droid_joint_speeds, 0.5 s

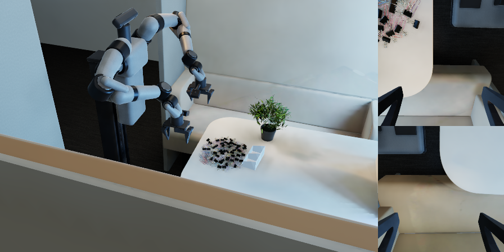R joints -53 73 -74 -140 -7 58 -58, 356 -186 230, 2 -1 -100, 100 -1 2, 89. L joints -53 74 -75 -141 -8 59 -58, 341 192 224, -2 2 -100, -100 -3 2, 89. Torso joints 680. Base. Camera 863 -1472 1248, -27 78 -56, 94 33 0

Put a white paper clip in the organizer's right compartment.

[0.00, 0.00, 0.00, 0.00, 0.00, 0.00, 0.00, 0.01, 0.00, 0.00, 0.00, 0.00, 0.00, 0.00, 0.00, 0.01, 0.000, 0.043, 0.024, 0.000]
